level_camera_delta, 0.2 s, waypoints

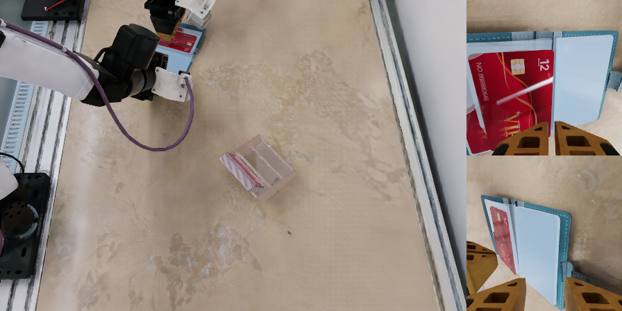R -154 716 562, 24 69 69, -24 73 -64, 25. L -143 709 655, -10 94 -32, -26 -33 -91, 0. Camera 753, 1 90 44, 100 -1 0

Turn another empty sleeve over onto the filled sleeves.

R500500500500500500501 L500509491499500500500
